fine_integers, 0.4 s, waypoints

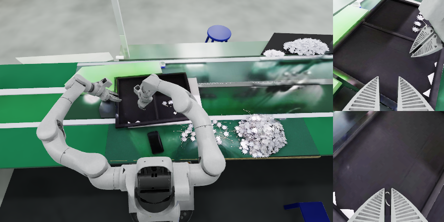R 600 110 67, 22 21 -95, 69 -72 0, 10. L 620 270 160, 27 -46 -84, -85 -52 1, 38. Camera -185 -37 1273, 52 -2 -85, -4 -100 0
60020,10998,6711,-27781,-11110,-4408,1011,61980,26981,16017,24174,-13552,7005,3822

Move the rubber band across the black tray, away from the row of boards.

59851,11059,5408,-27826,-11142,-4328,495,61960,26976,15988,24174,-13552,7005,3910
